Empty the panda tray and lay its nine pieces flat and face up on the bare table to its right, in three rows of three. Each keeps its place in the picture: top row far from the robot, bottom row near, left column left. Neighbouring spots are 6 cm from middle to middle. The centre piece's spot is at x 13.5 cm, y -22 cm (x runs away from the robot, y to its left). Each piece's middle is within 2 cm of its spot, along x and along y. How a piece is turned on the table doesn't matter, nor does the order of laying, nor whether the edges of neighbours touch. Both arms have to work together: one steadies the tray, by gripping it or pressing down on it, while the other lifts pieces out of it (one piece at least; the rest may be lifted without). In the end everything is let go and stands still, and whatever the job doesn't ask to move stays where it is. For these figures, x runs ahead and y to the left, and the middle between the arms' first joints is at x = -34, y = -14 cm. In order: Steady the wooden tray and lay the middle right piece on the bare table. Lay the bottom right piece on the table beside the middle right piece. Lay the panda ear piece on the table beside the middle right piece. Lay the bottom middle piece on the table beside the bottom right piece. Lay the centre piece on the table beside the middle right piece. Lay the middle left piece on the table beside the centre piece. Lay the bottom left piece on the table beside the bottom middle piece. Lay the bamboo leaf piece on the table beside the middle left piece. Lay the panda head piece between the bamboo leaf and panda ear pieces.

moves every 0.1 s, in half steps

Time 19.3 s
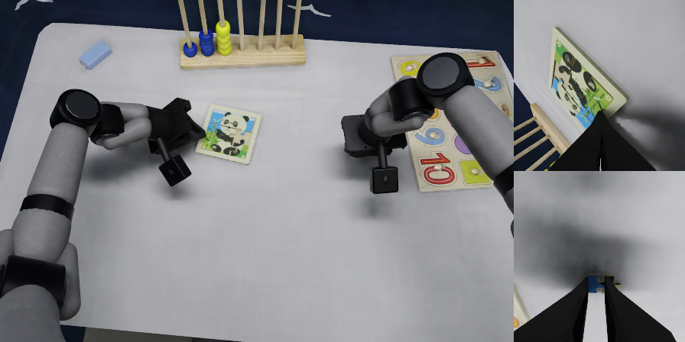C571 R551693329499600500400499492017e586612264 L476695339562576520426565481000e438627258

R456480504501508498500 L495530477492500504500
R427484508503512499500 L495528479494500504500
R385490513504516499500 L495528479494500504500
R351494516504520501500 L495530479492502504500
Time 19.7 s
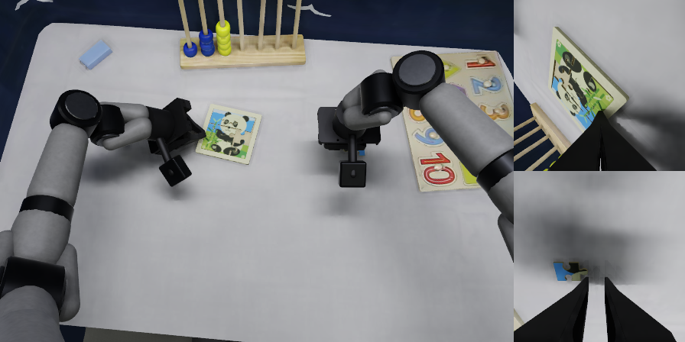C571 R537691332501600502400501503017e581611267 L476695339562576520427565480000e437627258

R328496514503522503500 L495530479492502504500
R323498515503524503500 L492530480494500506500
R343506507501520503500 L494530481494500506500
R360512502502518501500 L495528477494502504500
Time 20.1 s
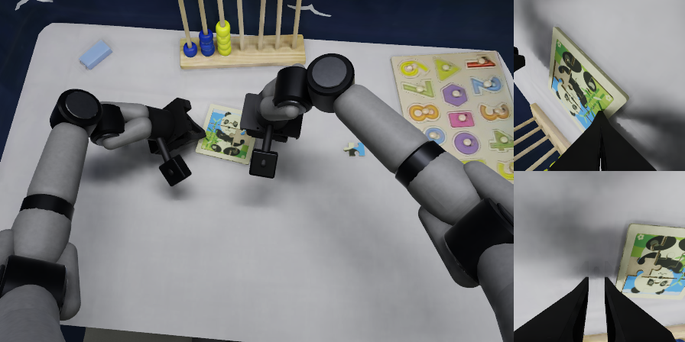C571 R505690336499600506402498519017e564615271 L476695339562576520426565480000e438627258

R399512503503514499500 L495530477494500504500
R426510500500508500500 L495530479494500504500
R463510498 L495530477492502504500
R487514500 L495530477492502504500
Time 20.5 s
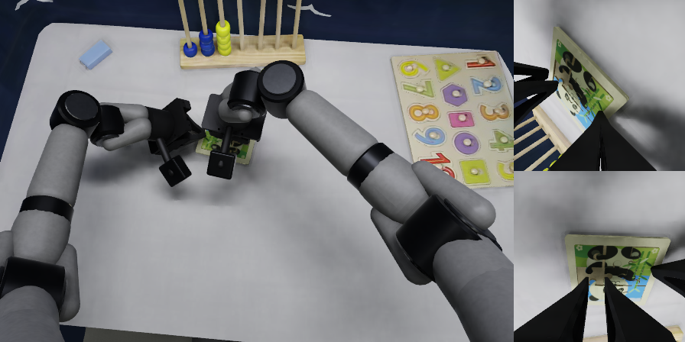C571 R493692336500600507403498523017e553617272 L476695339562576521427565480000e437627257

R500514500 L494530481494500506500
R501514498 L494530481494500506500
R494508498 L495530479492502506500
R494504498 L495528477492502504500
